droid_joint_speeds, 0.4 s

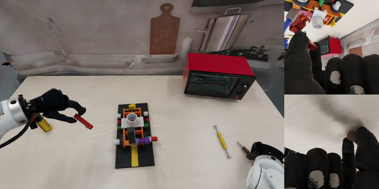R joints -115 -54 93 -95 -52 39 3, 366 -483 16, 44 23 -87, -45 90 1, 10, tips 3 -145 188, 7 -163 182, -4 -127 90, 6 -125 86, 10 -127 69. L joints 84 -11 -65 -107 32 -29 14, 398 215 260, -14 -51 -85, 85 -50 16, 10, tips -15 149 186, -15 161 176, -11 134 94, -1 132 79, 10 126 67. Camera 93 -15 699, 68 1 -73, 0 -100 -2

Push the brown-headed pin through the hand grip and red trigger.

[-0.20, 0.20, 0.01, -0.42, -0.01, -0.01, 0.25, 1.00, 0.000, 0.000, 0.000, 0.000, 0.000, 0.000, 0.000, 0.000, 0.000, 0.000, 0.000, 0.000, 0.000, 0.000, 0.000, -0.31, -0.35, 0.06, 0.01, 0.37, -0.34, -0.09, 1.00, 0.000, 0.000, 0.000, 0.000, 0.000, 0.000, 0.000, 0.000, 0.000, 0.000, 0.000, 0.000, 0.000, 0.000, 0.000]
